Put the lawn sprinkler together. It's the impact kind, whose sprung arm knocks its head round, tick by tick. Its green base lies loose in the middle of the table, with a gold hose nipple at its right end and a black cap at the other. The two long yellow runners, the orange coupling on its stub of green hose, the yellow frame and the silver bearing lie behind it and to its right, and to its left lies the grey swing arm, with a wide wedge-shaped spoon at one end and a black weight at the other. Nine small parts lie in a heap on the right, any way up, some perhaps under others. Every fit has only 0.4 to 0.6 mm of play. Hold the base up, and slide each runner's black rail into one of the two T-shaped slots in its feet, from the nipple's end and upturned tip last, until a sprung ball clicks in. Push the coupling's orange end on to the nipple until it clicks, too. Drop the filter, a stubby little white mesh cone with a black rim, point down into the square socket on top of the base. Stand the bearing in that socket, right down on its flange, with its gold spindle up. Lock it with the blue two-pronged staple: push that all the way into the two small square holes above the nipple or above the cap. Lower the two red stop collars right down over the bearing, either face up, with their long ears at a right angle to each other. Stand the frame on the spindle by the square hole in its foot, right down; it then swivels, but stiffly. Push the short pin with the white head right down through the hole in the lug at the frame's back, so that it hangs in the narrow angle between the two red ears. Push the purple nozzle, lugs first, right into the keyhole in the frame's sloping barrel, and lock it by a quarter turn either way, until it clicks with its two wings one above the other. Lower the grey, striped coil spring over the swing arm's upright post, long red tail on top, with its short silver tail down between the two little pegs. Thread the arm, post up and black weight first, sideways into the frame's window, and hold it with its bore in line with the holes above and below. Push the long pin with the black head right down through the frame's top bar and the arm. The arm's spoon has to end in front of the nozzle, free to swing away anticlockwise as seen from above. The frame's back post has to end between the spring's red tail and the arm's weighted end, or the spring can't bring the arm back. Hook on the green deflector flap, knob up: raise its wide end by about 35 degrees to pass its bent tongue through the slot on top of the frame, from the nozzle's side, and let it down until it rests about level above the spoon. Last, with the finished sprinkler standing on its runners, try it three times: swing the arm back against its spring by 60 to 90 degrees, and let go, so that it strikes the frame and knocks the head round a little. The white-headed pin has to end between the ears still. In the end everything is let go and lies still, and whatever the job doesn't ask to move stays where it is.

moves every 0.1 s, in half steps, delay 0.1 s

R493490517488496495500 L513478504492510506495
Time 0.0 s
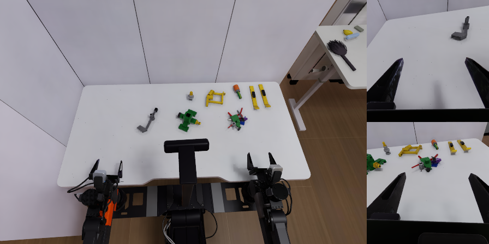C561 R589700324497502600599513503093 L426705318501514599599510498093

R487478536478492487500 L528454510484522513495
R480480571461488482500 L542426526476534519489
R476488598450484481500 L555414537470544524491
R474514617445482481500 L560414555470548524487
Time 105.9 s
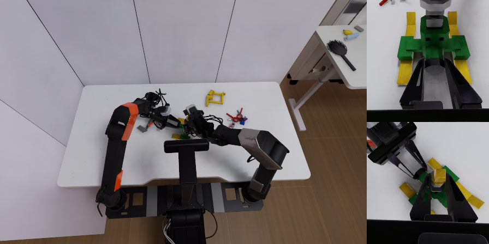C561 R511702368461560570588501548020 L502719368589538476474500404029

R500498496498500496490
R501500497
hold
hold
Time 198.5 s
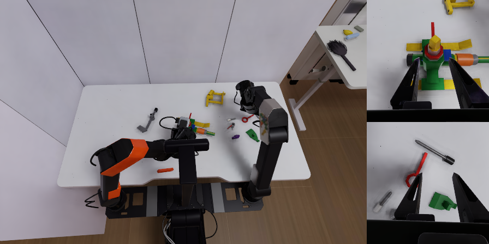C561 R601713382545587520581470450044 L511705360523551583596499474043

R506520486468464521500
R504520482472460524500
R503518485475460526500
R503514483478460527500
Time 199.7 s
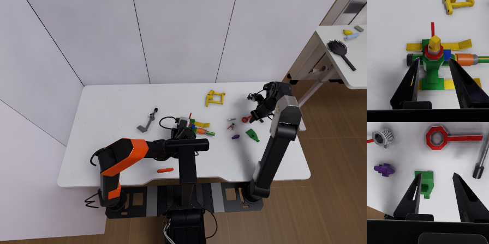C561 R598718373478598499586520547045 L511705360523551583596499474043

R498484501518464536500
R499478503524466535500
R503474505529468535500
R505472506534472532500
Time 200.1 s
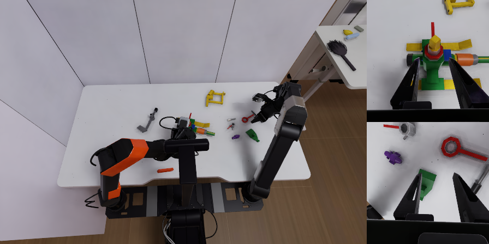C561 R597715373454589503562530572045 L511705360523551583596499474043

R509470509536474531500
R511492512534474532500
R515514517533476535500
R521540519532480535500
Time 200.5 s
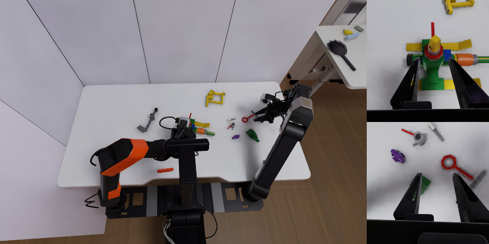C561 R597710375433574513538519590045 L511705360523551583596499474043

R523554519533482537500
R523552515527488531500
R522546513520496526500
R514526509512500514500
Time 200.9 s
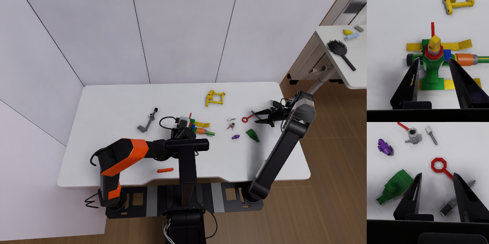C561 R601718378418554518524503597045 L511705360523551583596499474043

R506512504
hold
R499496503
R499494503
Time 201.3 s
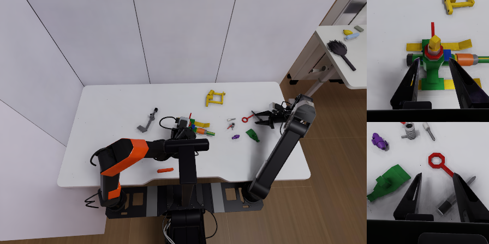C561 R602721379415550520524502597045 L511705360523551583596499474043

R499494503
R499496503
hold
R487504505
R472512507
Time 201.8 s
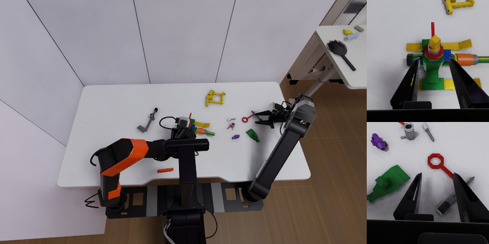C561 R602720379415549521524501597045 L511705360523551583596499474043

R454522508
R439526509
R445522506
R457514504
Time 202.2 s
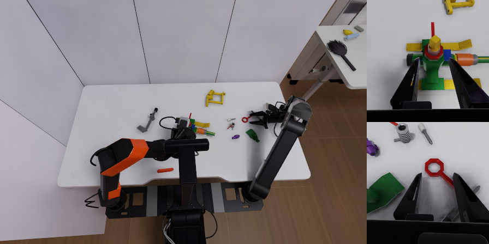C561 R595725381416549521525501597045 L511705360523551583596499474043

R474508502
R480506501
R488502499
R490500498
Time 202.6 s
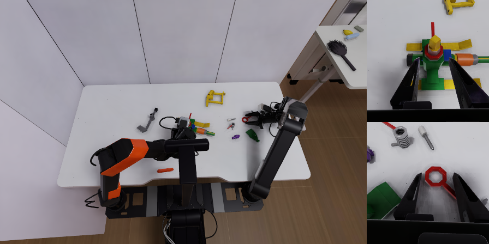C561 R591727382416549521525501597045 L511705360523551583596499474043

R495498498
R495498498
R495500498498500501460
R495500498498500501460
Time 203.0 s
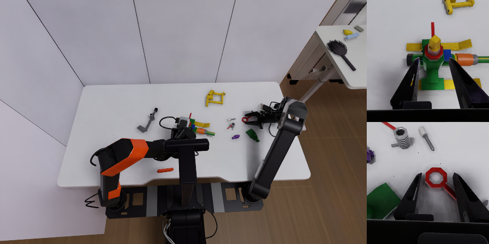C561 R591727382416549521524501597039 L511705360523551583596499474043

R496500497498500501468
R497500499500500500470
R498500501500500500470
R500500500500500500470
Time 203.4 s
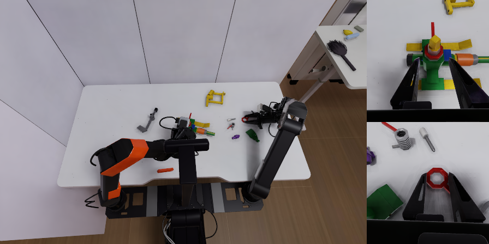C561 R590727382415549521524501597031 L511705360523551583596499474043

R502482499
R504464500
R506450504
R505448504
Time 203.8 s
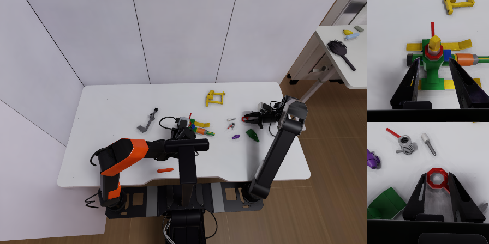C561 R590723381415549520524503597031 L511705360523551583596499474043

R505468504
R504486503
R504498503
R503500501
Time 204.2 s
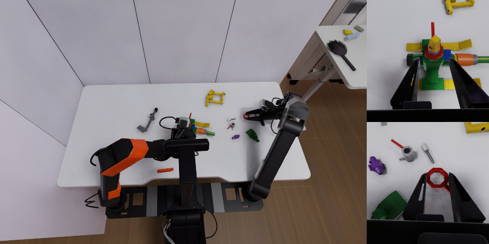C561 R590718382415549520524502597031 L511705360523551583596499474043

R504500500
R504500500
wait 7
R475494499493496490490 L489504501495510507500
R451488496483490480490 L479508502491520514500
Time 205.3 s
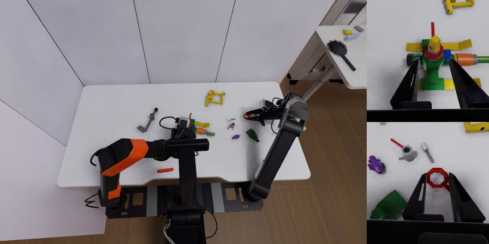C561 R590718382416550520525503597031 L511705360524552582596500472043

R413478493482486464490 L461508498486530521510
R392474490481486454490 L450512494482536523510
R374484491489492447490 L448510491481542521512
R368498491495498446490 L453512491482544518507
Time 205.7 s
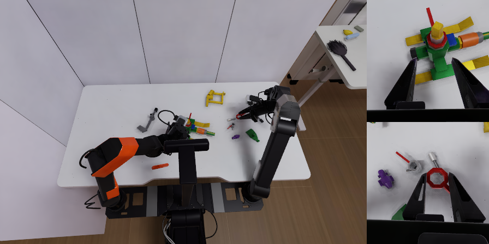C561 R578718381432573508525513596031 L506708358535564568585508448054

R364494493508508453490 L471516504484544513500
R361482492517518462490 L487520518484546508500
R366462488528524476490 L493520526486546503500
R367450483532526488490 L493512530487546497500
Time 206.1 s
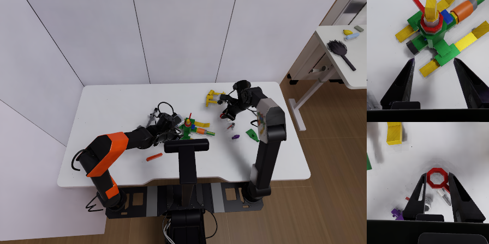C561 R556717383461590518542500591031 L502711357550574545560507420058

R376438473535528502490 L488502529493548490500
R379430470536528513490 L484494531495546487500
R390424457532528524490 L476484532501542479500
R394420451532526531490 L474476533502540472500
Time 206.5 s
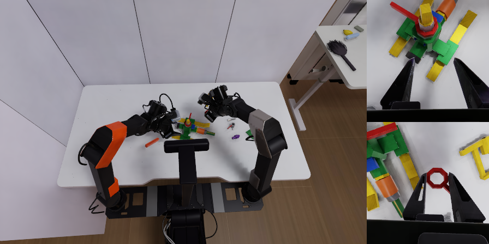C561 R535707381469582547564482574031 L501710360568571519527500404058

R406438443526524538490 L473476532503530476500
R412456437524522542490 L474480529505520479500
R431480432517518541490 L484490517503510487500
R441490429513514543490 L490500512
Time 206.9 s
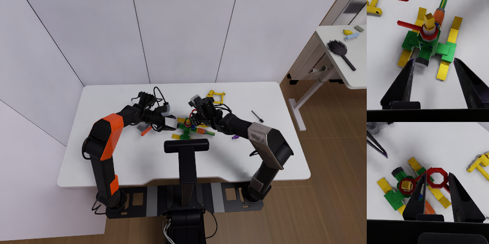C561 R518695374463562569583489555031 L497706364581558505506500400058

R465510448507508526490 L498502505
R482528469503500510490
R493524486
R498518492
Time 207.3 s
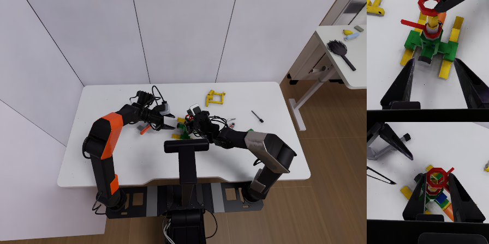C561 R512696367457551575587500549031 L496706365582557505506500400058

R497508495
R497506495
R497506495
R497506495
R498506496
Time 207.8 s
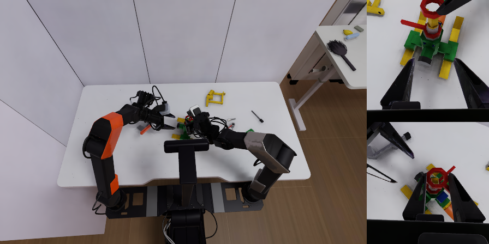C561 R512696367457551574587501550031 L497706365582557505506500400058

R499504498
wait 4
R500502500
R500504500504500503490
R498510501
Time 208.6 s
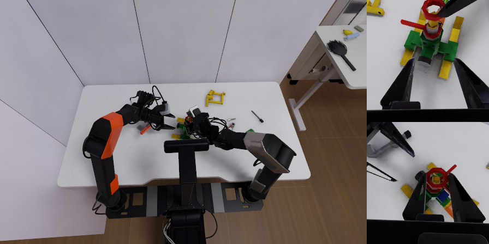C561 R512697366457551574587501550031 L497706365582557505506500400058

R499518498504500503490
R500522500
R502524499
R500516500
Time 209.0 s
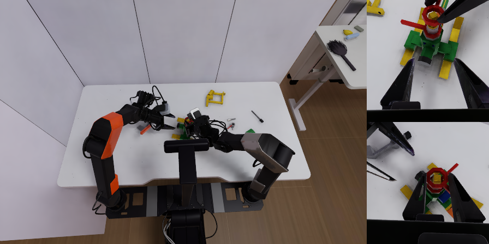C561 R512700366456549576587502549031 L497706365582557505506500400058

R500512500
R500510500
R503510501
R504508503
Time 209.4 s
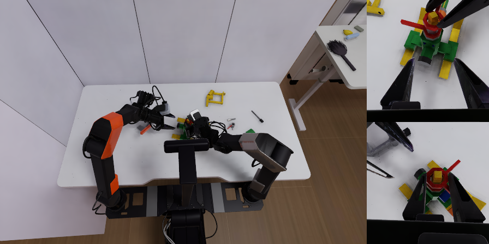C561 R512703366456549576587502549031 L497706365582557505506500400058

R502508504
R502510504
R503510501
R503508501
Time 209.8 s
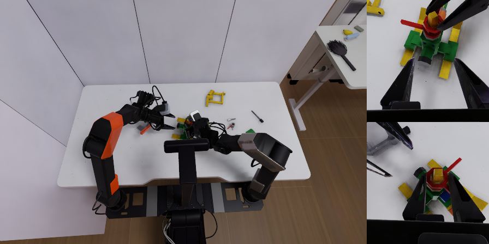C561 R512704366456548576587502549031 L497706365582557505506500400058

R503506501
R501506502
R501504502
hold
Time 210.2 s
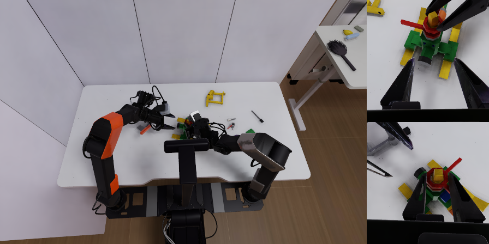C561 R512704366456548576587502549031 L497706365582557505506500400058

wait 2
R500500500499500498507
R499496498499498498500
R499502498
R499508498
R499508498
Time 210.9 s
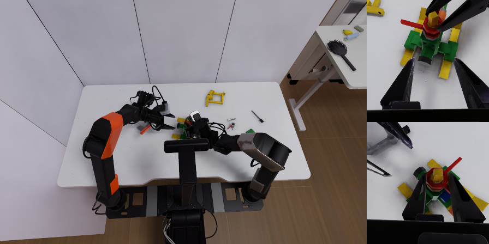C561 R512704366456548576587502549031 L497706365582557505506500400058

R499512498
R499514498
R499510498
R499506498
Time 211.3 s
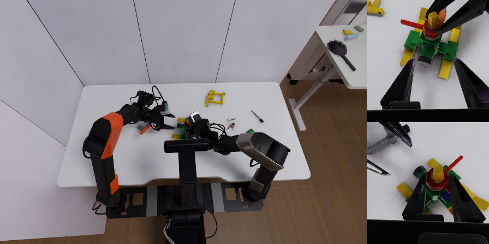C561 R512706366456548576587502549031 L497706365582557505506500400058

hold
hold
hold
R499502498499498498514
R499502498499498498512
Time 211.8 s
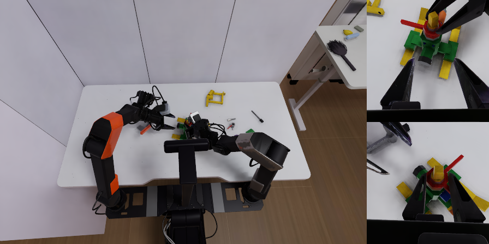C561 R512706366456548575587502550033 L497706365582557505506500400058

R500500500500500500507
R501496502
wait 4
R507490487
R512484476
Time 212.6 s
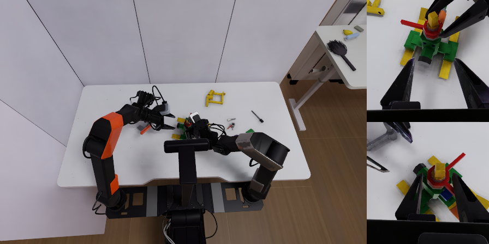C561 R512707366456549575586501550043 L497706365582557505506500400058

R527474470500504500500
R536468470501506502500
R564472498498516501487
R590480526496528502487
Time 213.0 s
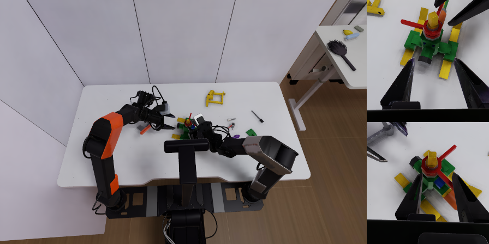C561 R518705362459551576588500548040 L497706365582557505506500400058

R592492556494534501486
R581502571494534501492
R564514591494534501495
R553528603494532501500
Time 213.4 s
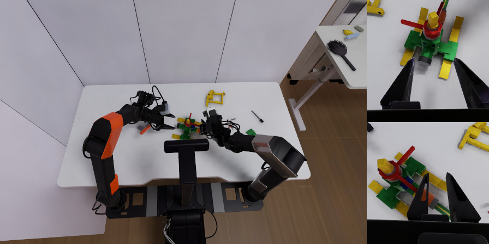C561 R533704371475554580596502529024 L497706365582557505506500400058

R555542607493532499500
R560548604493532499500
R565550597493530499500
R571552594491528500500
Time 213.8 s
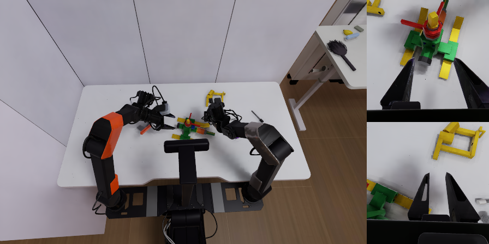C561 R544710389491557582600502509023 L497706365582557505506500400058

R577554589491528500500
R583554583494528501500
R572548566494524501500
R560542552494520501500
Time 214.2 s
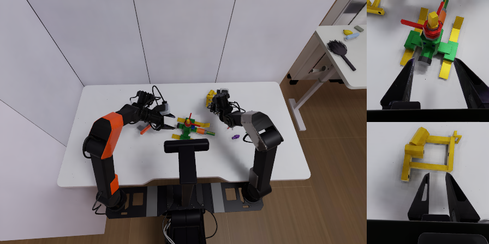C561 R557718405505560580600503492023 L497706365582557505506500400058

R533522530498510501500
R514512513
R502504504
hold
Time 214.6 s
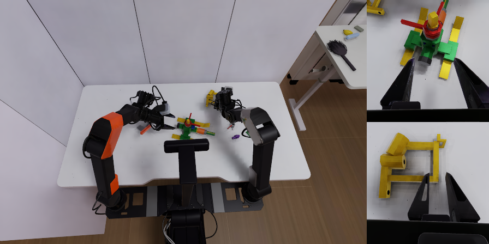C561 R563722410510562578599503485023 L497706365582557505506500400058

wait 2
R500510513
R501520524
R504526529
R505530531
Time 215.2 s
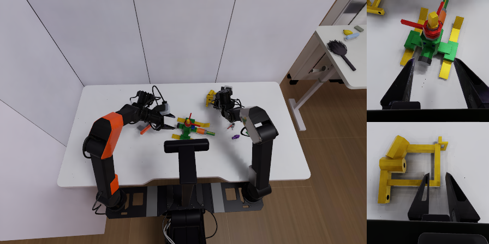C561 R563724412509561579599504485023 L497706365582557505506500400058

R504522525
R502516517
R502508508
R500502504
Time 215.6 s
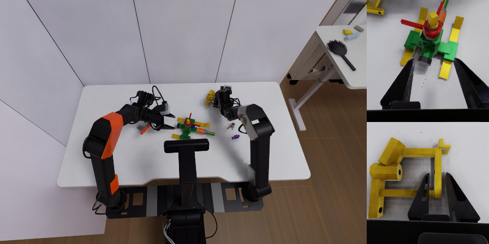C561 R564727416510562578599504485023 L497706365582557505506500400058

hold
hold
R499498503502498499477
R499498503502498499477
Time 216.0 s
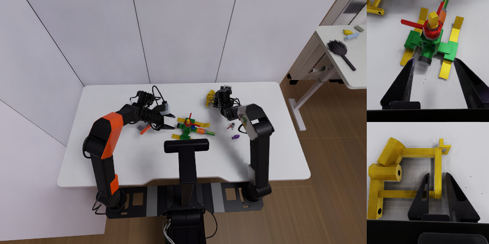C561 R564728416510561578599504485017 L497706365582557505506500400058

R500500500500500500490
R500498500500500500492
R502500499500500500492
R500498500500500500492
R502482499
R502462499
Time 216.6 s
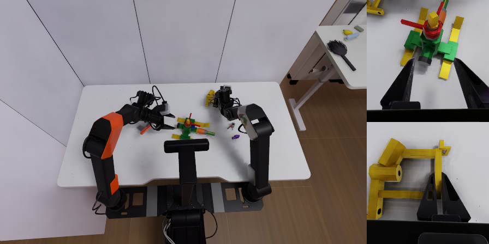C561 R564727416509561578599503486009 L497706365582557505506500400058

R500448500
R499436503
R497444508508500503492
R496462506508500503492
